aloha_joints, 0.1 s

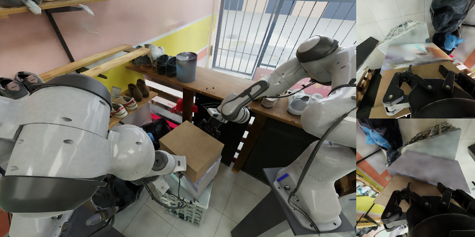R joints -29 72 39 -123 -30 169 -121, 403 -180 -161, -21 55 -81, -66 -69 -30, 88. L joints -109 58 25 -134 -18 196 -31, 195 21 -150, 42 -13 -90, 70 68 23, 88. Camera -235 0 624, 73 -3 -69, -6 -100 -2
[-1.900, 1.011, 0.434, -2.339, -0.318, 3.417, -0.539, 1.00, -0.501, 1.260, 0.675, -2.148, -0.521, 2.954, -2.106, 1.00]

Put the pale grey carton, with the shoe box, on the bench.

[-2.098, 1.242, 0.493, -2.246, -0.455, 3.366, -0.641, 1.00, -0.527, 1.358, 0.636, -2.092, -0.549, 3.024, -2.173, 0.99]
